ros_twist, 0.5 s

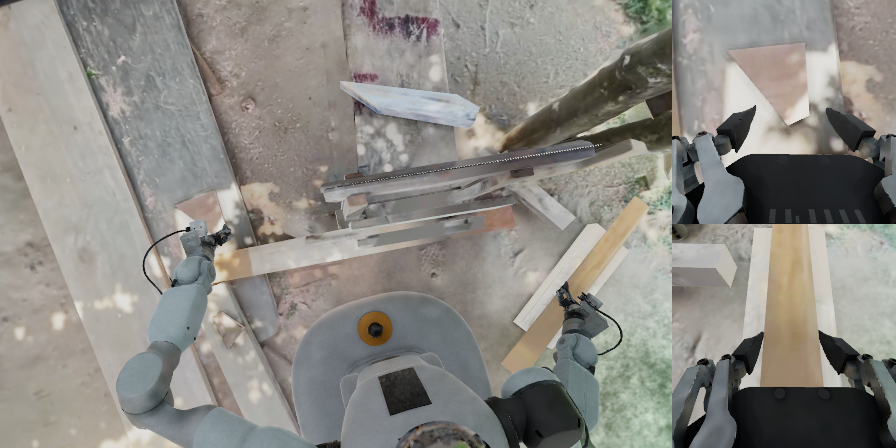R 23 -657 32, 38 -51 -77, -80 -59 0, 71. L 519 418 58, 46 -1 -89, -3 -100 0, 91. Camera 349 51 1524, 5 -1 -100, -26 -97 0

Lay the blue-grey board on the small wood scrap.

right_twist: {linear: {x: 0.003, y: 0.003, z: 0.036}, angular: {x: -0.01, y: 0.00, z: 0.00}}
right_gripper: {position: 0.092}
left_twist: {linear: {x: 0.000, y: 0.000, z: 0.000}, angular: {x: 0.00, y: 0.00, z: 0.00}}
left_gripper: {position: 0.092}
